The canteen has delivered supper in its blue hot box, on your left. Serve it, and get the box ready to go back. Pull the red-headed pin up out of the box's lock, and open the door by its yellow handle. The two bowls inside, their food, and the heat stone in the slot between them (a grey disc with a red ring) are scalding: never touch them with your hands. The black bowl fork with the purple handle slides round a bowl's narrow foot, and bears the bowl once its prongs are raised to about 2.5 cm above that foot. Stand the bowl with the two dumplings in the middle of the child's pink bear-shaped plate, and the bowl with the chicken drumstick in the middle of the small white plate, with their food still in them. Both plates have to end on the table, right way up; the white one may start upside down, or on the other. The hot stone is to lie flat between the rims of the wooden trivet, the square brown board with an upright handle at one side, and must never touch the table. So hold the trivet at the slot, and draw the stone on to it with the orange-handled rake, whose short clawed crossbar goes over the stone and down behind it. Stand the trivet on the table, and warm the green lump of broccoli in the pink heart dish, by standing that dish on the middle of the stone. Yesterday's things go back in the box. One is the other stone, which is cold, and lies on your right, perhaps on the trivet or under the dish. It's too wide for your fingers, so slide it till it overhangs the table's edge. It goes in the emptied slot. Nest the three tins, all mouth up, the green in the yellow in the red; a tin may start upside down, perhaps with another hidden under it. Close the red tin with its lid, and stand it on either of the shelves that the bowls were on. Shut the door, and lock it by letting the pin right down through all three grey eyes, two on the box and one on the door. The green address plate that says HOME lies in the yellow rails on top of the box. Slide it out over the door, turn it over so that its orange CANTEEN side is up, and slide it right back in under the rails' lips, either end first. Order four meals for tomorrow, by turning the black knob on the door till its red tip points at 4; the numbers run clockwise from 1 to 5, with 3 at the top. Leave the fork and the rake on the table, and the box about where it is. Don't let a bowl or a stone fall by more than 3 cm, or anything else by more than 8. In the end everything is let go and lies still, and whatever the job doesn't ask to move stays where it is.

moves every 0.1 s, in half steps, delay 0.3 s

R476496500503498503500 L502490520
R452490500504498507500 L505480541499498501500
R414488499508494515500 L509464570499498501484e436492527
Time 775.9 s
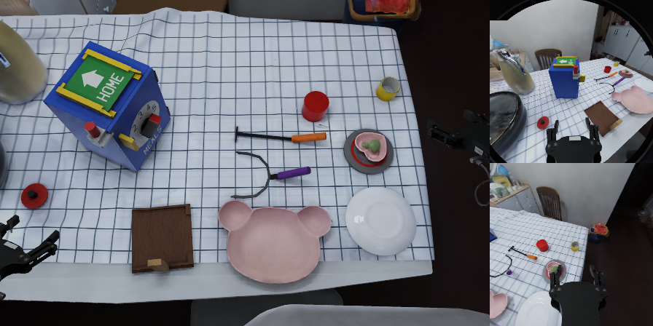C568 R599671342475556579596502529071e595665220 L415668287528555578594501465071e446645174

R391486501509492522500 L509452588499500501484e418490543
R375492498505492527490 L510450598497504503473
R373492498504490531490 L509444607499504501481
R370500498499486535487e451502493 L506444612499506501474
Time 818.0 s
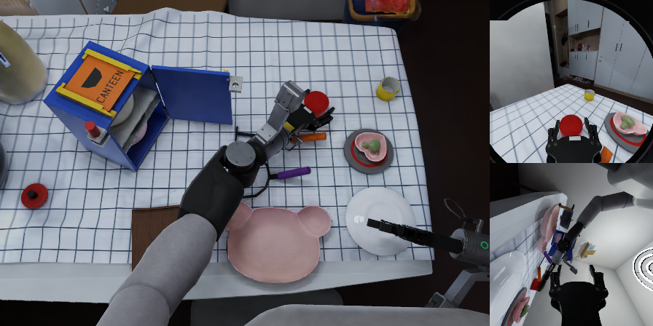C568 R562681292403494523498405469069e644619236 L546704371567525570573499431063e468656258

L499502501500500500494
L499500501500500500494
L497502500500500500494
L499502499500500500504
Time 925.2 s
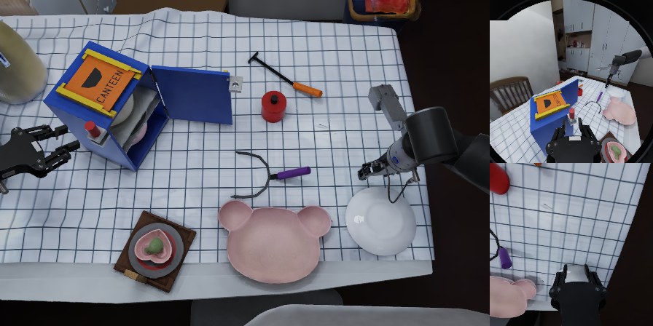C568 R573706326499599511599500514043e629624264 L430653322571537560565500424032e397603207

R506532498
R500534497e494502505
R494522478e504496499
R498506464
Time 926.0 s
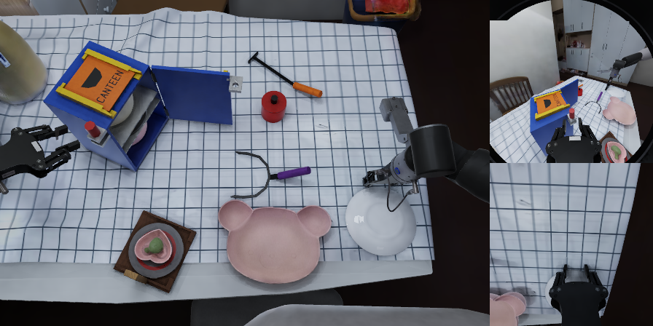C568 R578714323500599512600499504043e631625261 L430653322571537560565500424032e397603207

R500504449
R502504451
R500504449
R500504449
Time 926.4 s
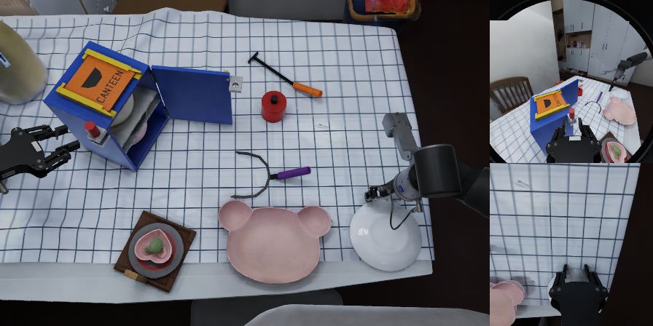C568 R578714315500599512600499504043e635623256 L430653322571537560565500424032e397603207

R499504450
R499502453
R500502460
R500502470
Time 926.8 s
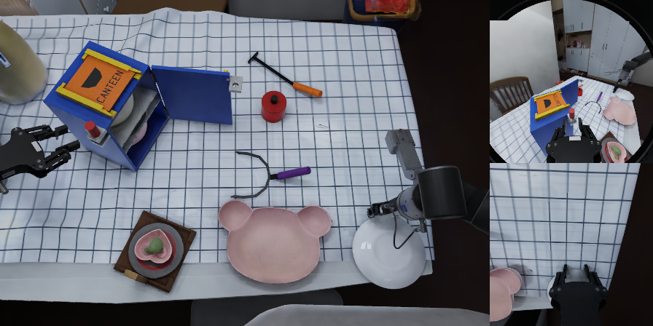C568 R578714306500599512600499504043e638622252 L430653322571537560565500424032e397603207

R498502483
R496502490
R496502493
R498502494
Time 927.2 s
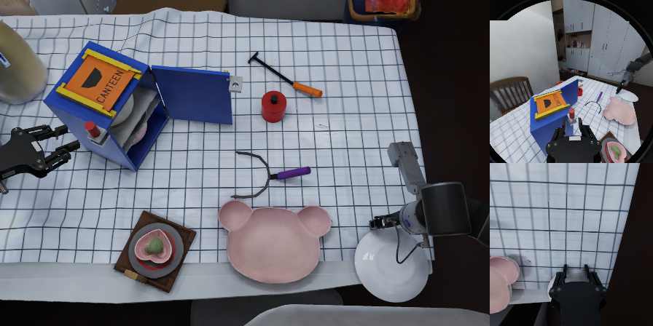C568 R579714300500599512600499504043e640620249 L430653322571537560565500424032e397603207

R498502494
R498502494
R498502494
R498502494
R497502497
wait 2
R499476501
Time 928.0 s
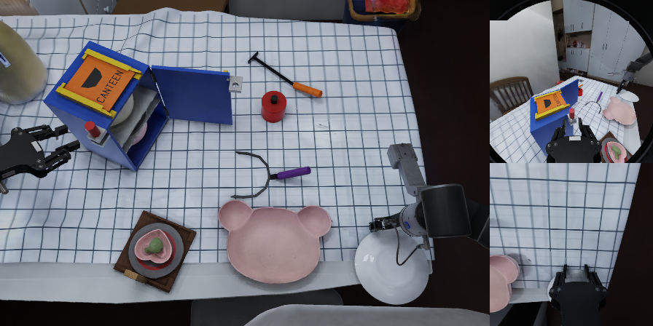C568 R579714299500599512600499504043e640620249 L430653322571537560565500424032e397603207

R497450503
R498444510501498501500
R501452510501496504500
R503468495501492513500
R501480483499490520500
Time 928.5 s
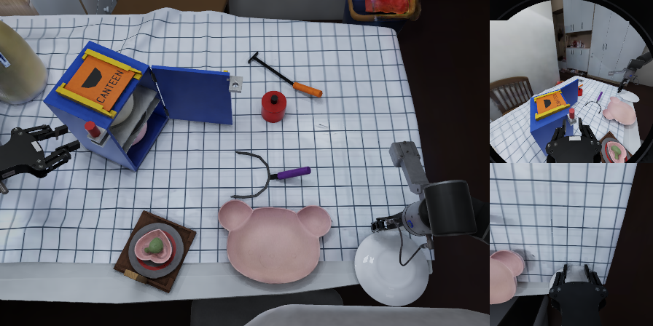C568 R578709298500600510600500505043e641618248 L430653322571537560565500424032e397603207

R507482462493486531500
R506480449489482539500
R518478442485486540500
R515478439480490544500
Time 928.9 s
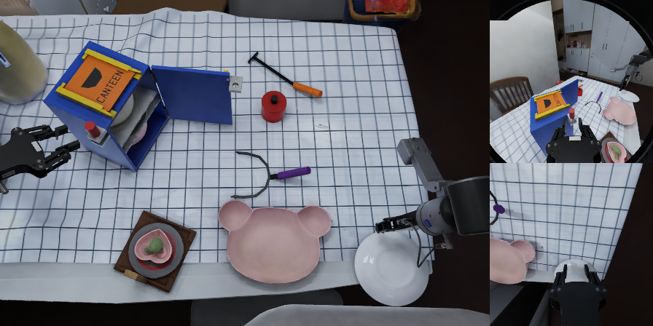C568 R577703295486599508598513512043e645611243 L430653322571537560565500424032e397603207

R518480442479496545500
R518480439478500544500
R516482437473504542495
R513484440472510541495
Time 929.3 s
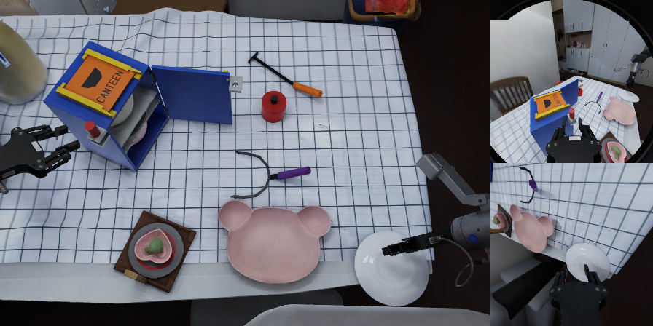C568 R576698283452588493586548519043e649601232 L430653322571537560565500424032e397603207

R512486441472518541495
R511488440474522540500
R512492441475528535500
R509494444475534533500
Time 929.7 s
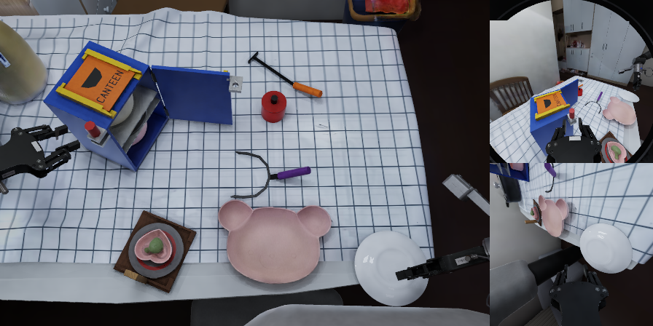C568 R577693271428567482567574508039e649597228 L430653322571537560565500424032e397603207

R510498445477540528500
R510500448479542524500
R509504452485546519495
R507508456489550515495
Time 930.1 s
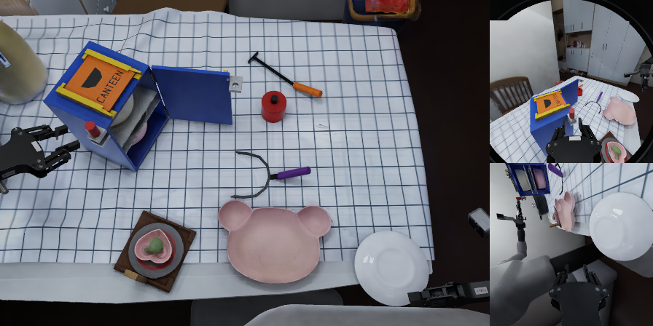C568 R577689259408537492538590479037e649595227 L430653322571537560565500424032e397603207

R505512458492552512500
R502516463498552510500
R498520470502550506500
R496524474504550502500
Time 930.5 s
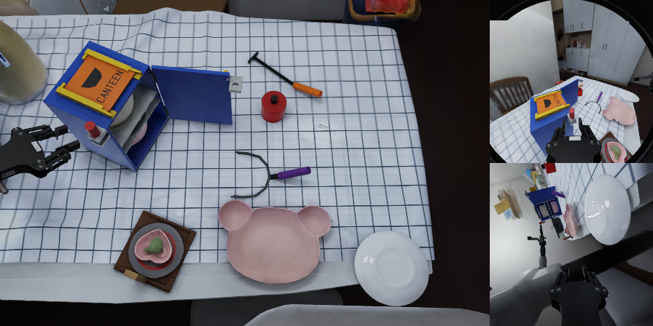C568 R579689253406524525514592463033e649595226 L430653322571537560565500424032e397603207

R496528480507550499500
R493532483510550499500
R494538490514548495500
R509546498519560488500e461572342
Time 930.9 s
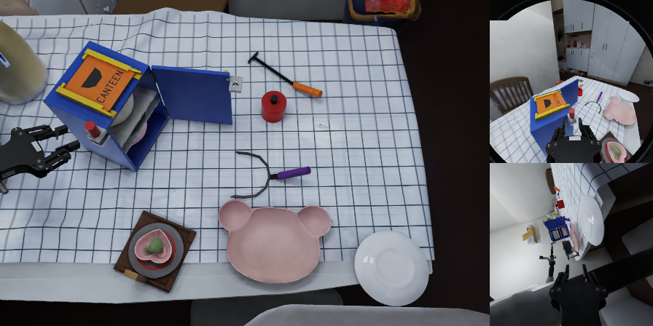C568 R581693249423520561498594466032e649604225 L430653322571537560565500424032e397603207

R519560497521572484500e436584313
R528568499522576480500e404588302
R528566499518568481500e387580330
R517558507514550485500
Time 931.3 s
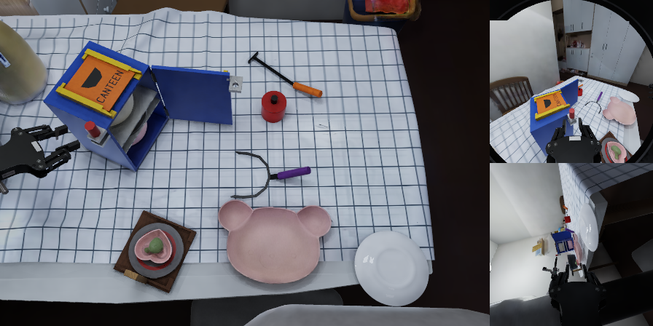C568 R578699251442512580491597479032e644617213 L430653322571537560565500424032e397603207

R507540517512532489500
R505530517510524494500e413542447
R505520514509516495500e430528460
R508516506504514496500
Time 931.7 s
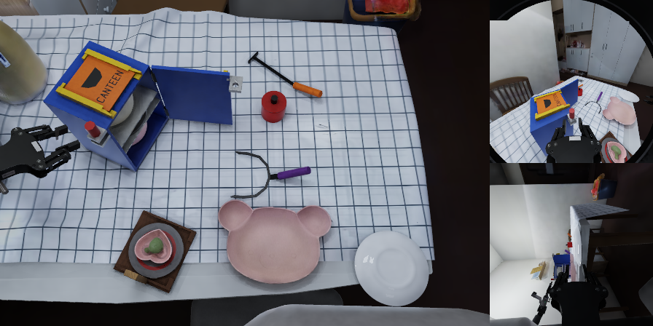C568 R581711252479505598497600494032e625633185 L430653322571537560565500424032e397603207

R505508503501508499500
R503502503
R503502503
R503502503
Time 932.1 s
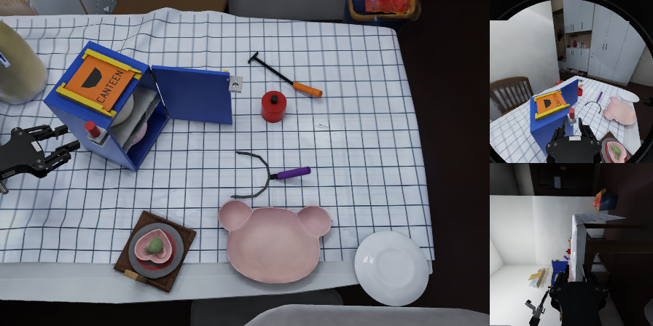C568 R581714254489501599500600499032e613638178 L430653322571537560565500424032e397603207

R501500504
R501500504
R501500504
R501500504
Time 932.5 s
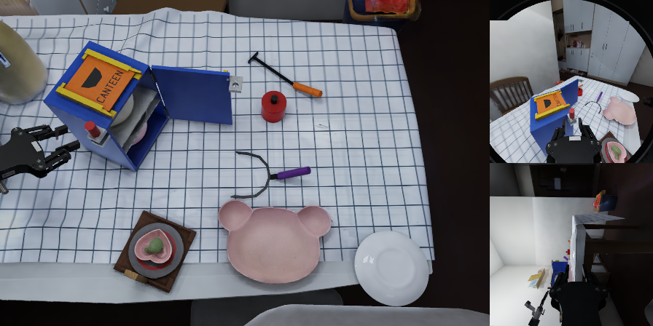C568 R581714254489501599500600499032e613639178 L430653322571537560565500424032e397603207

R501500504
R501500504
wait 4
R499500514
R497498530
R496494535500500500494
R497496532501498499494e485502489
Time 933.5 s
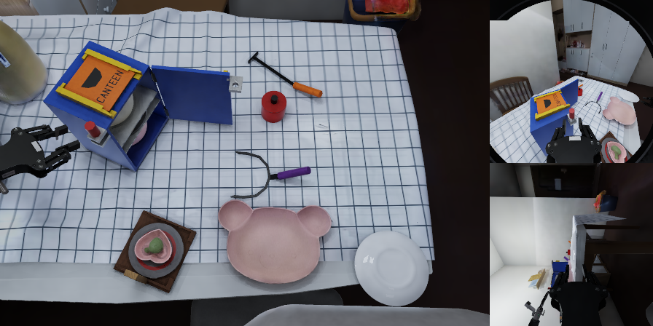C568 R582715254490501599500600499032e612639178 L430653322571537560565500424032e397603207

R497496524e477502483
R502498514
R500498506499502501473
R499498501500500503473
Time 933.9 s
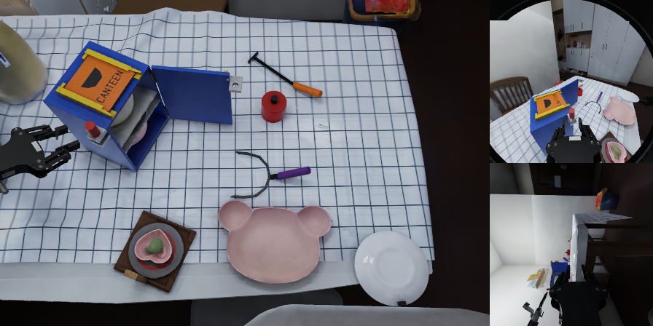C568 R581714261488500599501600500027e612640178 L430653322571537560565500424032e397603207

R499498499500500500486
R500500497500500500492
R499502499500500500492
R499502499500500500492
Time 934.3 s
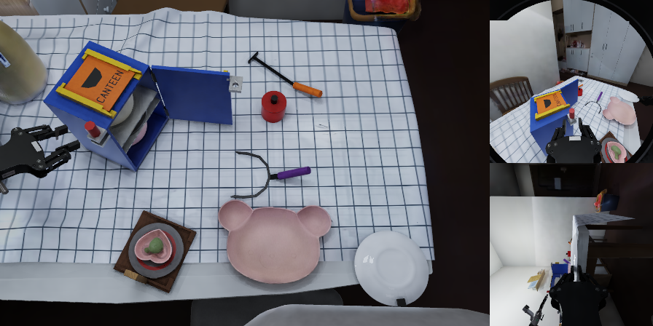C568 R581714262489500599500600500009e610640177 L430653322571537560565500424032e397603207

hold
hold
hold
hold
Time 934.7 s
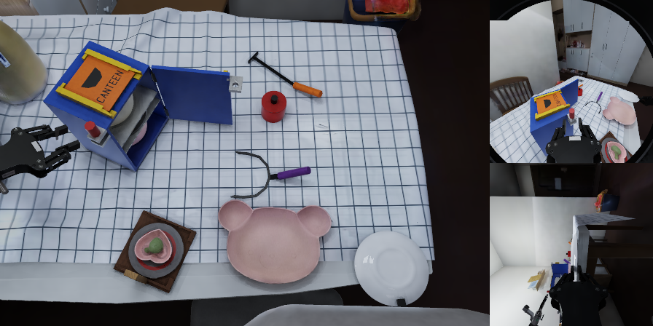C568 R581714262490500599500600500009e610639177 L430653322571537560565500424032e397603207

R500480500
R500458503
R500444506
R500444506e509456471
R499444511e503458470
R502444514
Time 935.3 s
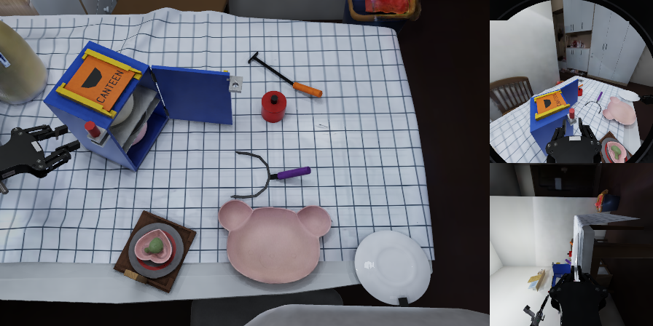C568 R580709263490501599500600500007e612636175 L430653322571537560565500424032e397603207

R498442515
R498444515
R498448510e507464483
R498450507e503464482
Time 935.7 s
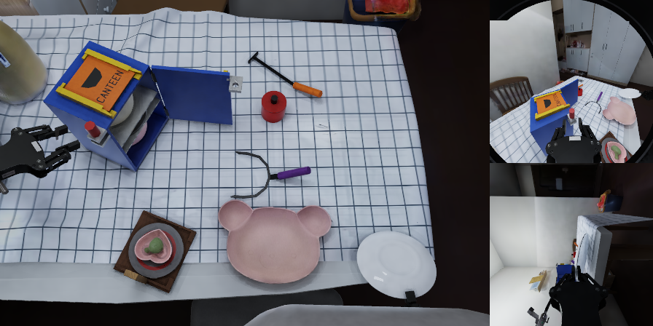C568 R580699266490501599500600499004e614629171 L430653322571537560565500424032e397603207

R500462503
R499472501
R499482501
R499490501
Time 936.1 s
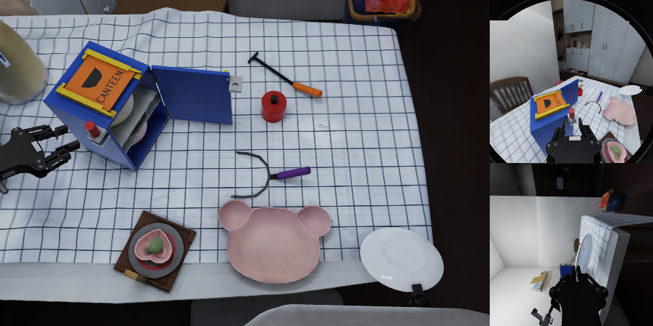C568 R580690268490501599500600499003e616623169 L430653322571537560565500424032e397603207

R499494501
R499494501
R499494501
R499494501
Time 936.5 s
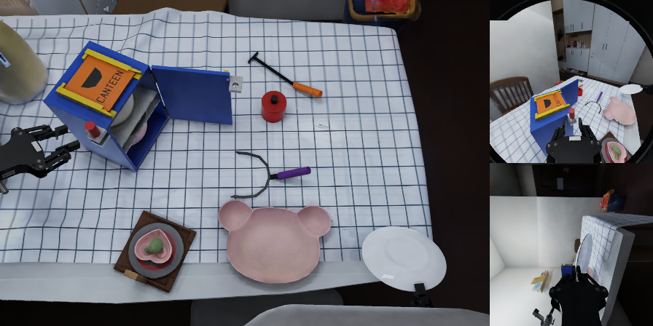C568 R580687268490501599500600499003e617621169 L430653322571537560565500424032e397603207

R499496501
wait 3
R500494506499490493498
R498490510497482484498
R499486517496472474498
R497482521495464467498
R497482524497462460497
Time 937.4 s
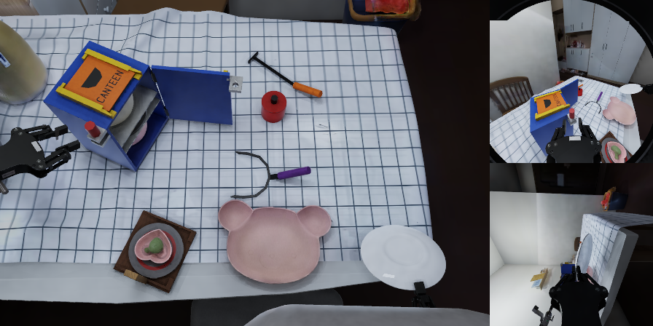C568 R580686269485502599504600499003e620619171 L430653322571537560565500424032e397603207

R496484522498462459497
R497488521501464456497
R499490520503466455497
R499492517504470453498
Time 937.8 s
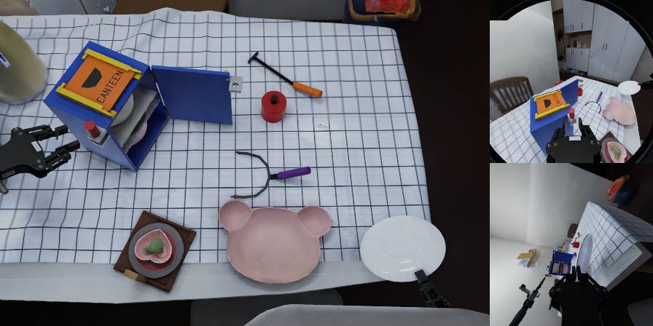C568 R580683274463512592530596500003e633609180 L430653322571537560565500424032e397603207

R499494517506470452497e468478443
R507496520509476452497e451498421
R524492530516484451497
R511492528518482452498
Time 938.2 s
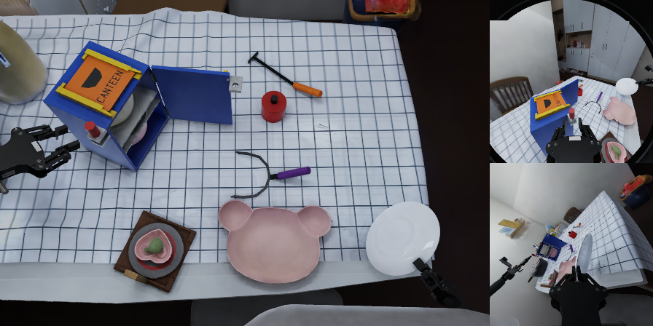C568 R578682277446525581559580514003e641599190 L430653322571537560565500424032e397603207

R507498523517480453498e479512473
R507500520521482455498e474522467
R514498528527486455498
R511502525525484456498
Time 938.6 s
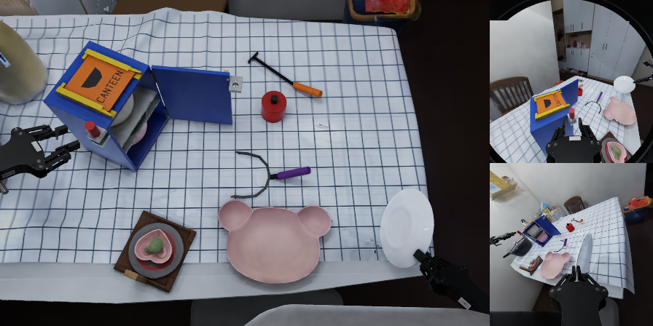C568 R579682281445538574579551533003e635599181 L430653322571537560565500424032e397603207

R509504522528482456498e473538476
R507504520531482459497e462552467
R514506525532488461497
R513510523535486461498
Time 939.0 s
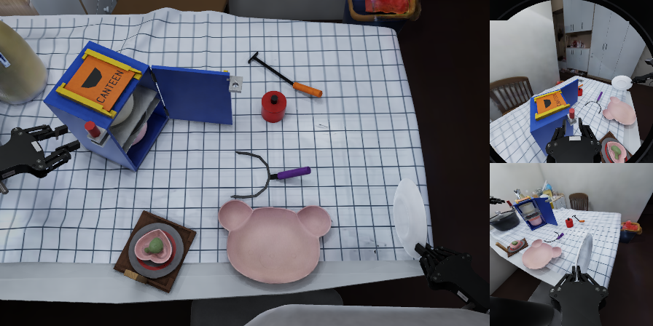C568 R581683285448543574585514551003e633602178 L430653322571537560565500424032e397603207

R512512519535482464498e478546493
R513516518535482464498e474552491
R516516521536484465498
R514518519536480468498
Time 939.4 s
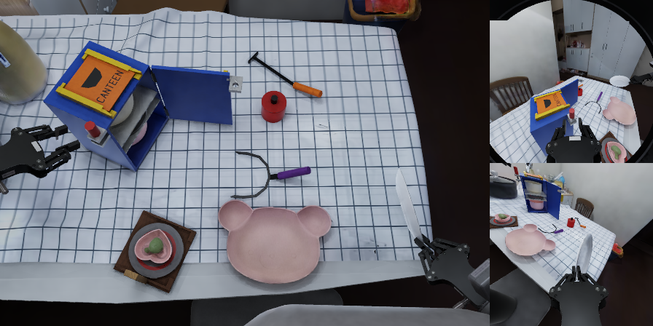C568 R582685288450540577575475562003e628610175 L430653322571537560565500424032e397603207

R514520519537478470498
R516520518537476470498
R516520518536476471498
R517522519534474472498
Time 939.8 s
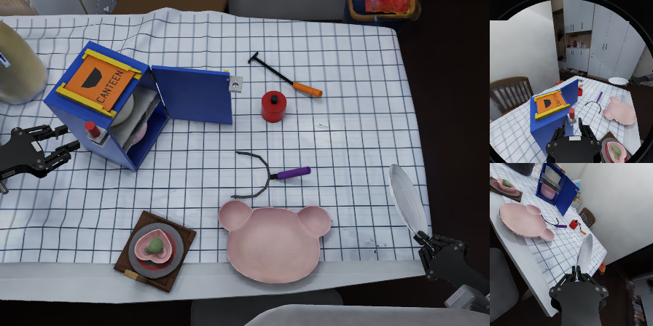C568 R584689291447533578553441561003e625619175 L430653322571537560565500424032e397603207

R517524519534470472498
R520522520533468474498
R520522520531466475497
R521522521527462473498
